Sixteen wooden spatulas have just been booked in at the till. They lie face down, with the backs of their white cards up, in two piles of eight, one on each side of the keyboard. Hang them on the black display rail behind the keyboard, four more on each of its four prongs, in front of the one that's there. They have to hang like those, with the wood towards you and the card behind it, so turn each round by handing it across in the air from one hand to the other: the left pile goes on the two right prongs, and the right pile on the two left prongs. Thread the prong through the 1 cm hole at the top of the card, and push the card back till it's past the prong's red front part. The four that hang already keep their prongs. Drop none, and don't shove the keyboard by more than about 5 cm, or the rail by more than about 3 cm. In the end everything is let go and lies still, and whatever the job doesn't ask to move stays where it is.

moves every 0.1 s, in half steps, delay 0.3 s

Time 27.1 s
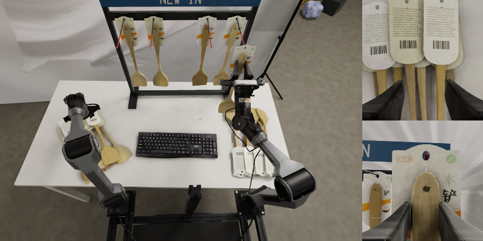C559 R560633394502461592600499497027 L380719383471594520583514553044

R502504507 L516586492490502503500
R501502506 L512564492492502501500
R499504507 L509554492
R499504507499500502490 L506550492
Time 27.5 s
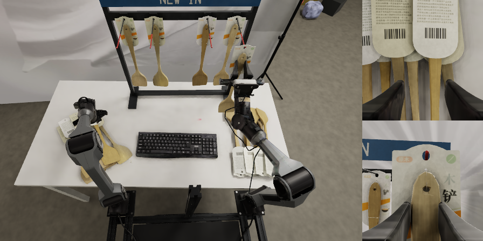C559 R560633395503461592600498496027 L384731383469594515583519552044

R501504508 L505552491
R501504508 L506550489494500498500
R501504506 L506544489494500498500
R499504504 L506536489
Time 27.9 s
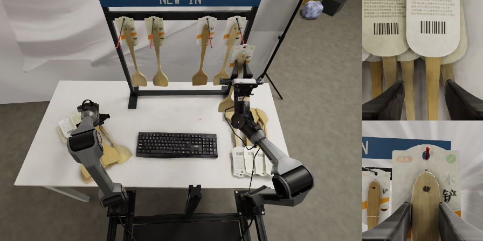C559 R560634397503461592600498496027 L384738383468594514583520552044

R498502509499500502490 L504534488494502498500
R500502513 L504534488494502498500
R500502516 L503536487493500499500
R501502518499502502490 L503536487493500499500
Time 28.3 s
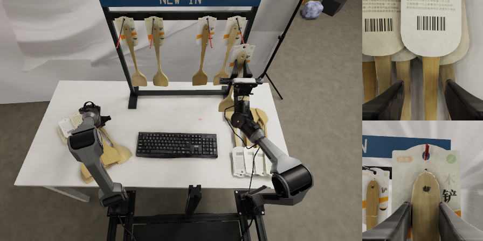C559 R560634397503462592600498496027 L384742382468594514583520552044

R498502512 L503530487493500499500
R498504506 L503526487494500498500
R500504503 L503522487
R500504503 L504520488494500498500
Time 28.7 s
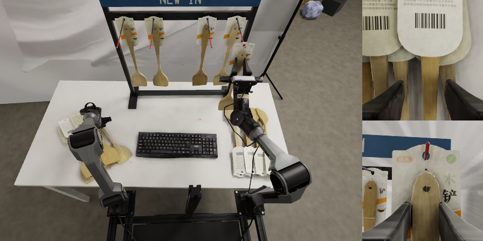C559 R560634400504461592600498495027 L384744382468594514583521551044

L506520487494500498500
L506520487494500498500
L504516488
L502508494
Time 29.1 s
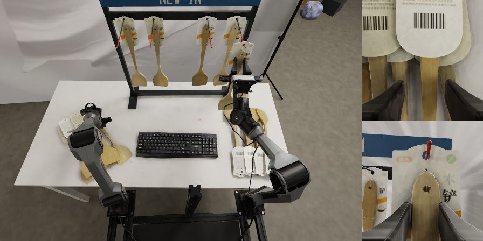C559 R560634400504461592600498495027 L384745383468594515583520551044

hold
hold
hold
R498500529499498502490 L502502501500500500460
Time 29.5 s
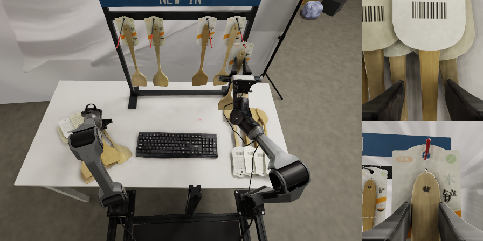C559 R560634400504462592600498494027 L385747381469594512584521551044

R498498560500496503490 L503502502500500500460
R500500571 L505502504500500500472
R498504580498494499490 L503500502499500502483
R495502583498492499490 L503500502499502502483
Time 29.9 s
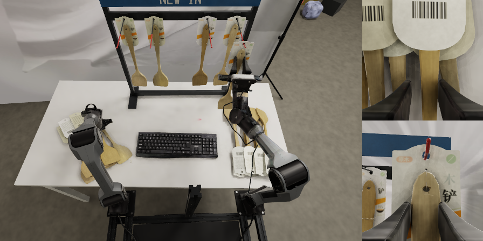C559 R560634401505462592600499494027 L385747381469594512583521551028

R496502576498492499490 L503500502500502500483
R496502576498492499490 L503498502
R496500582498492499490 L503496502
R497500577498494499490 L503496502
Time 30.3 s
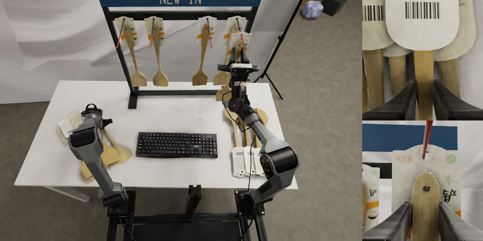C559 R560634416504462592600500496027 L385747381469594512583521552017

R498502570 L521472499502506494490
R499502566 L538448494507512488490
R499500546 L538448494507510488490
R500500523500498497524 L549440490511512486490
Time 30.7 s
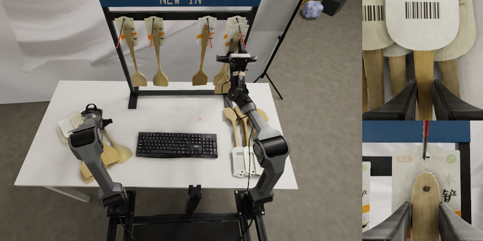C559 R560634430501462592600501499027 L385747381469594512583521551017

R499502507500498497524 L556440484514514483490
R499500502500498497519 L561440482515516481490
L565436483518518481490
R500504503 L566434481521516481490
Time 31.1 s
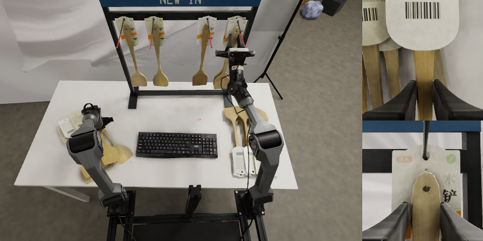C559 R560635437500462592600501500030 L389741381474595517587515547017

R500506503 L562438480519516482490
R499508479 L563438479519516482490
R499508453 L564436477521516481490
R499506440 L560442476519514482490
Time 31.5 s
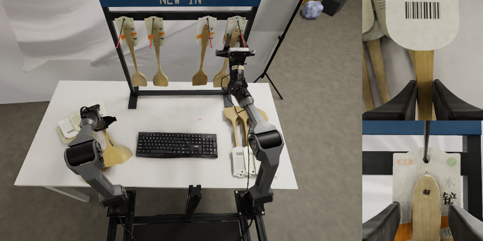C559 R560634437500461592600500500049 L400731377487595528592501539017

R503490423502496507500 L557444476521514483490
R503484410503492512500 L554444477521514483490
R503484403502488514500 L557442476521514483490
R502486427501490511500 L541456484516510487490
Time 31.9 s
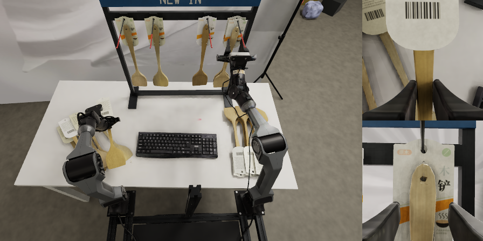C559 R561637431499464593600500500049 L410722374499592539595489530017

R490490436502484514500 L544452484518510487490
R480496435499476517500 L552446480521514483490
R479500437498474519500 L553444478521514483490
R467496438499470517500 L560440479522516482490
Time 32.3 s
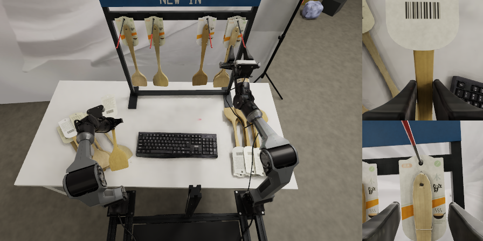C559 R562636419497465594600507506049 L418715371509588547595479521017

R459498442496468518500 L564436477525516482490
R457502451496470515500 L559440480522514482490
R449502452496468515500 L560438479522516482490
R443502450494466513500 L563436479522518482490
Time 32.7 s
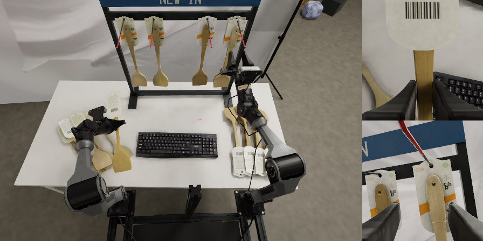C559 R558635410488465593597517519049 L426707367519582555595470511017

R445500454496468512500 L559440480521518483490
R442498451497466510500 L562436480522518482490
R437496450497466510500 L566432481523520480490
R443496452498468509500 L561438482519518482490
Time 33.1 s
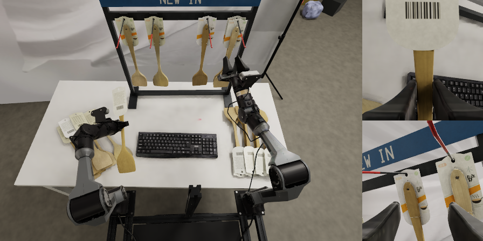C559 R551635403475465590590526534049 L435699364531573561592461499017

R440490450498466509500 L565434480521522481490
R440488447498464509500 L567430480521524481490
R443486450500466510500 L566432481521522483490
R446482446500464510500 L566428481522524482490
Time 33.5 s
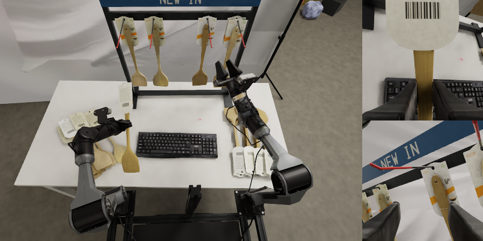C559 R542635397462466586582532549049 L444690362542564564588454487017

R445480444500462510500 L569420481522524482490
R451480449501466508500 L562424483521522483490
R453474447501464511500 L565420480522524482490
R457468445501462511500 L566418478523526480490
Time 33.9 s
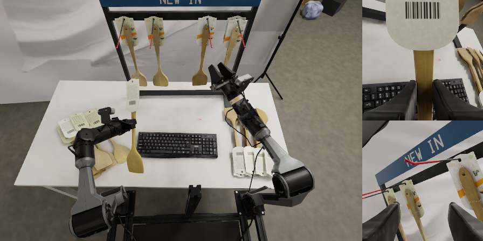C559 R534633391449465579570536561049 L453683359554555564582449475017

R464466449501466511500 L560424479522524482490
R465462447501464511500 L563420476522526482490
R468460447503462512500 L564416474523526480490
R475462452503466512500 L557422476522524482490
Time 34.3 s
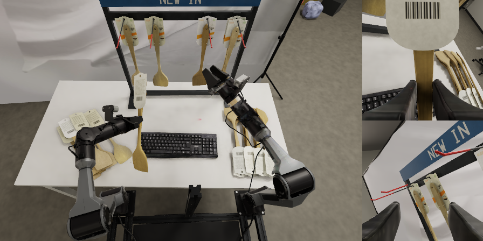C559 R526631384437464569555542572049 L461674357565544561574445462017

R477464451500466513500 L558420475523524480490
R479468453497464513500 L560416473523526480490
R481472459497468510500 L551424474521522481490
R480474458495466509500 L551420474522524479490
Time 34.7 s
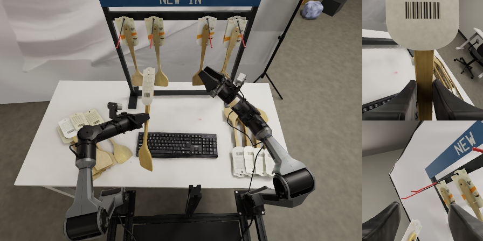C559 R521626377428460556538545581049 L470665355575533556564443448017

R478474457494464511500 L552418473520524478490
R480480464495468509500 L548424475519522479490
R479480463495466509500 L545424472519522479490
R476482463497468508500 L542426472519522479490
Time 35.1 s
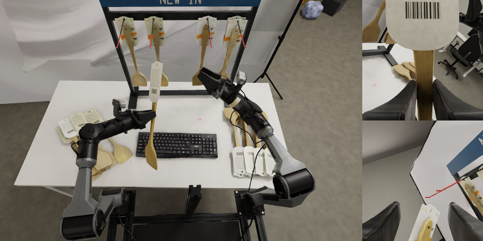C559 R518621371421457544521548585049 L478655352584522550553443436017

R476482463495468506500 L538428474519520479490
R483488473496476505500 L526442480514514483490
R479490475499480504500 L522448482511512486490
R476492476499482504500 L519452482510512487490
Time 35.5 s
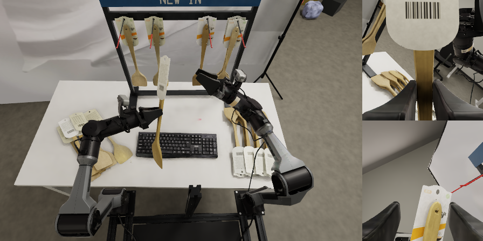C559 R515618366417454531503552585049 L485646348590510542540445427017

R475492477499482504500 L518454481512512489490
R478490480500484503500 L515456484512510489490
R481492482500486503500 L512460484512510489490
R482494483500488503500 L512462484509510489490
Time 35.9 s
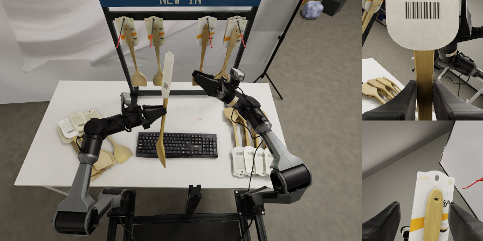C559 R513616363415453524495553585049 L489641346593504537533446423017

R482496483500488503500 L512464484509510489490
R481494485500488503500 L511464483509510489490
R484494488500488503500 L511466483507508491490
R489498488500492503500 L507470485506506492490
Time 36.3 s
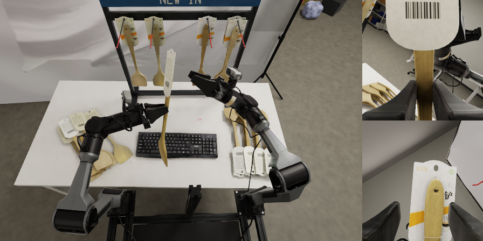C559 R510615360414452518488553584049 L491638345594500533529448419017

R493500492 L504474488505506494490
R495500493 L502476491505504494490
R497500495 L502478491505504494490
R497500495 L502480491505504494490
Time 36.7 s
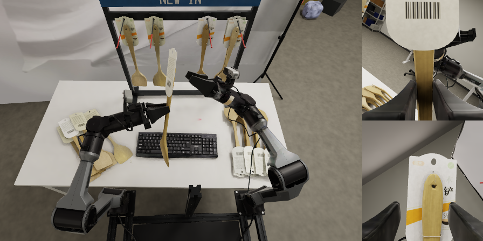C559 R508614359414451515485553584049 L492636344595498531526449418017

L502480491505504494490
L502482491504504495490
L502488494
L501494496
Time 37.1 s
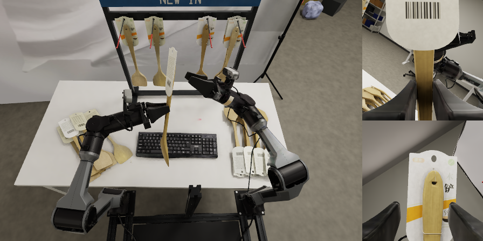C559 R507614358414451514484552584049 L492635344595497531525449418017

hold
hold
hold
hold
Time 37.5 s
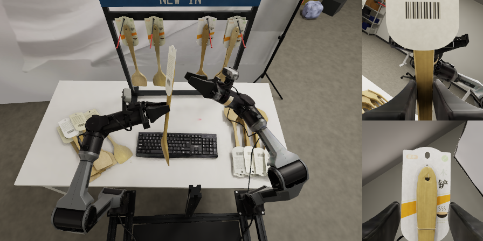C559 R507614358414451513483552584049 L492633343595494529523450416017

R481492508499492504500
R467484512498486509500
R462478513498484512500
R478480505498488509500
R481480498501492506500
R483480492502496504500
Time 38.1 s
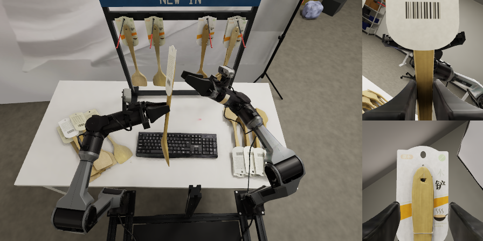C559 R504614360415449510478552582049 L492633343595494529523450416017

R479480491
R481482495500498503500
R484486500
R489488504
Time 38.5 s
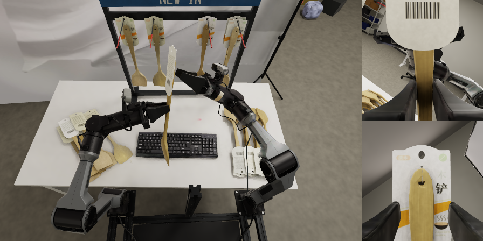C559 R500612360416446506473552581049 L492633343595494529523450416017

R489490504
R488488503
R489488501
R493490502
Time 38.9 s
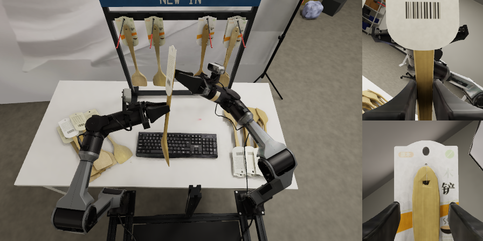C559 R497611358416445504470551580049 L492633343595494529523450416017

R499492504
R501492506
R502492504
R502492504502502501460
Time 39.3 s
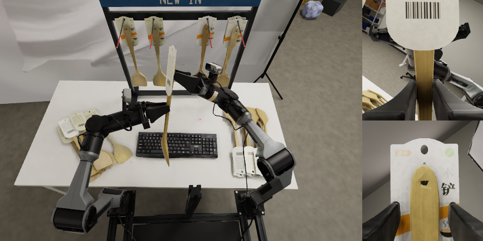C559 R495610358416446505471552580049 L492633343595494529523450416017

R500492503502502501460
R500496503502502501465
R500498503500502500474
R502498501500500500474
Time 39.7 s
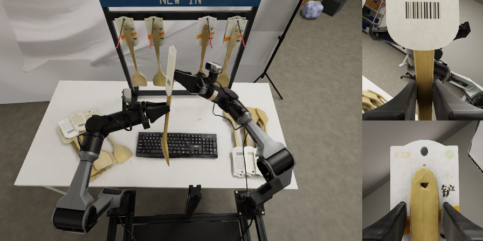C559 R495610359416445505471552580035 L492633343595494529523450416017

R500498500502500501474
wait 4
L500502500500500500540
L501502498500500500540
L500502500500500500540
L500502500500500500540
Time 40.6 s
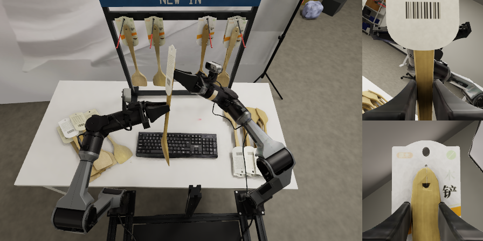C559 R495609359417445504471551581027 L492633343595494529523450416021

R502498497 L500502500500500500539
R502498497 L499502502500500500524
L499502502500500500507
R501498496
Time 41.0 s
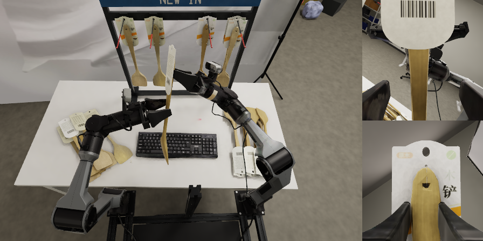C559 R495610359417445505472550582027 L492633343596494529522450416084

R501498496
hold
hold
hold
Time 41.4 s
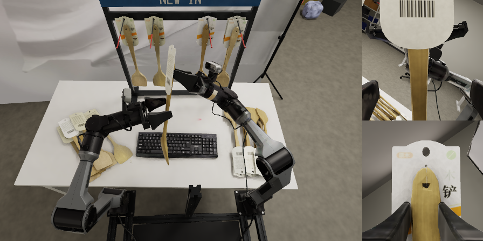C559 R495610359417445505472551581027 L492633343596494529522450416099

R510514510502512497490 L479512517495488503500
R518528525507526495490 L458522530491476505500
R518538532509536492490 L444536545487470510500
R516540538512542492490 L441546548483468515500
R511532532509536495490 L455540541486474514500
R510530529511536493490 L454544538486476514500
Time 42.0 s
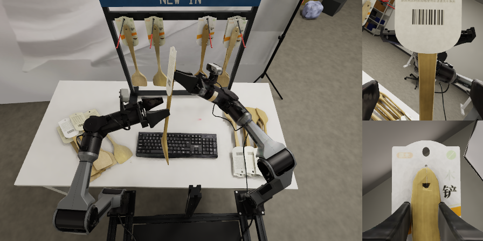C559 R496612360416446509477550583027 L488635346594496535528448419099

R510530523511536493490 L449546541485474516500
R509526517511530493490 L454542538488478516500
R508528516511532493490 L449544539486476514500
R508530516511534493490 L442550544483474515500
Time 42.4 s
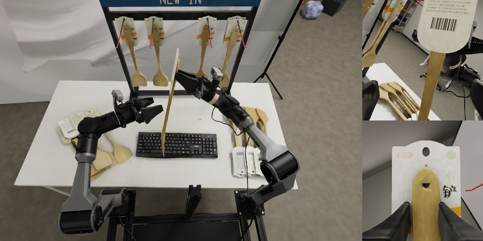C559 R498618366417449523496546588027 L481641353588506547542444428099

R506528515511532493490 L448546540483478515500
R509528515509532492490 L444550542482476516500
R510528516509534492490 L435552543482474516500
R510524510509530492490 L442542538485476516500
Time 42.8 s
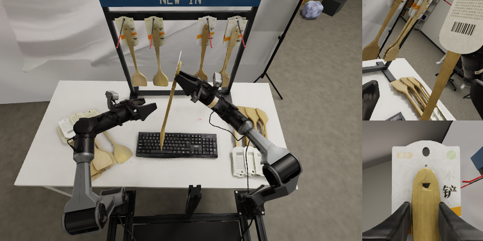C559 R499623369420451535514542590027 L473648358581516556554443438099

R511524512509532492490 L435542537485476516500
R513524513507534491490 L429544538483474518500
R513522510506532492490 L434536535485478516500
R514520511506532492490 L432536530485478516500
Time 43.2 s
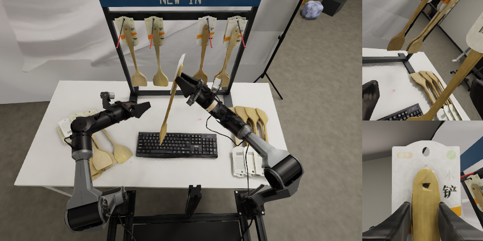C559 R500628372425452546530537588027 L465656363573527562564442450099

R517520511507534491490 L424538531483476518500
R515516510507530491490 L432534525485478516500
R517514511506532489490 L427534524483478518500
R518512512506534489490 L422534525483476518500
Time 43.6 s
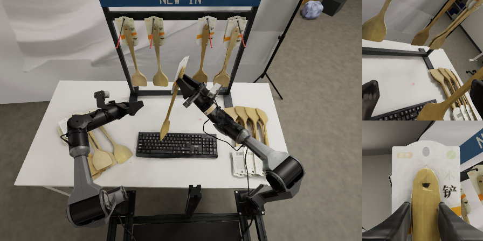C559 R502632374432454558547534582027 L455663368564539566573443463099

R518510509506532489490 L426530523485478516500
R523508510506532489490 L423532520483478518500
R524506511506534489490 L417532521482476516500
R521504509506530489490 L423528520485478516500
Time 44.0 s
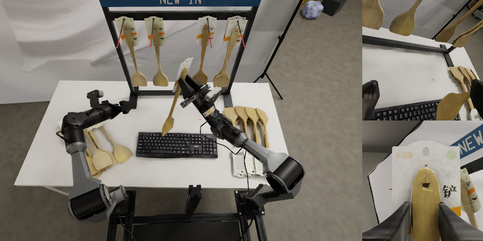C559 R504635377441456568562529573027 L444669371554550568581446476099

R524500509506532489490 L419528518483478518500
R527498511507534488490 L414530518482478519500
R527494508507532488490 L418526516483480518500
R531492509507532488490 L415528517483478518500
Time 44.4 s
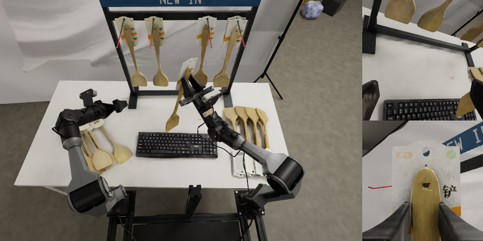C559 R507636379450458576574526563027 L435674373544559567585449489099

R531486509509532489490 L411528516483478518500
R531482509509530489490 L415526514483478518500
R534480509509532489490 L412526514483478518500
R534484512508534486490 L409528515485476519500
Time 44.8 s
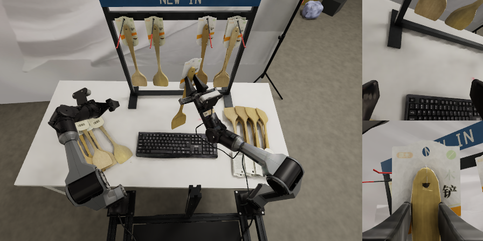C559 R512638382462461584585519548027 L422680376532570564590456503099

R533486511508532486490 L412526514485478519500
R534488512506534487490 L408526513485478519500
R536490513504534485490 L404526515485476519500
R533492513504532485490 L408526513487478520500
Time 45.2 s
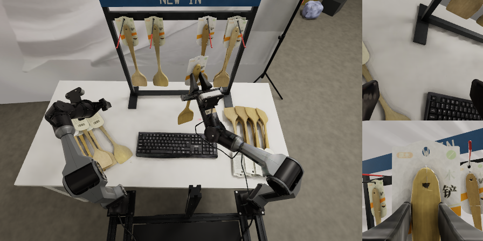C559 R517636383474461588593513534027 L410686377521579558592464516099

R536492513504532485490 L408526513487478520500
R539492516504534485490 L405528514485476522500
R536492516504532485490 L408524513488478521500
R528492520503526487490 L408524513488478521500
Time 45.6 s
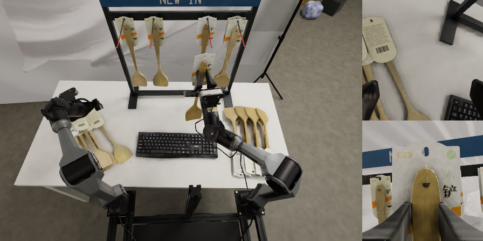C559 R523635385486462592598507518027 L398693379510586551592473528099

R518494519503518490490 L408524513488478521500
R512494520503512492490 L413520513489478520500
R509496515504510495490 L433510510493484518500
R507496513504508495490 L440504508496486518500
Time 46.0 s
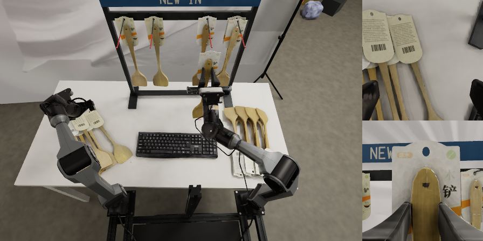C559 R528634388497462593600502504027 L386699380499591542591483539099

R506496512504506495490 L444502509498488516500
R506494512504506495490 L446500510499488514500
R503494510504506495490 L451500510499488514500
R501496508504504495490 L457496509500490513500
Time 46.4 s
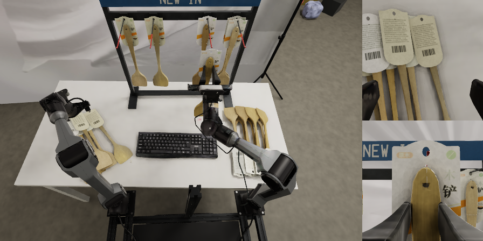C559 R529634390500463593600501500027 L378703381490593535588492546099

R502496507504504495490 L461494507502492514500
R502496507504504495490 L463492509503492512500
R502496507504504495490 L463492509503492512500
R502496507504504495490 L463492509501492511500
